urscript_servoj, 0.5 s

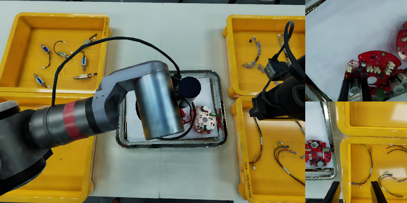R joints -31 -74 34 -128 -59 80 -35, 238 -271 138, -1 0 -100, 4 -100 0, 47. L joints -50 21 -58 -105 26 94 40, 239 -4 67, 10 -6 -99, -44 -90 0, 15. Camera 125 11 589, 29 1 -96, 2 -100 -1
servoj([-0.5476, -1.2834, 0.5967, -2.2313, -1.0292, 1.3996, -0.6100]) # right
rq_move(4) # right
servoj([-0.8701, 0.3662, -1.0073, -1.8241, 0.4490, 1.6485, 0.7042]) # left
rq_move(176) # left

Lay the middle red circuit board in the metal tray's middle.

rq_move(1) # right
servoj([-0.8821, 0.3378, -1.0791, -1.6626, 0.4322, 1.5047, 0.6945]) # left
rq_move(102) # left
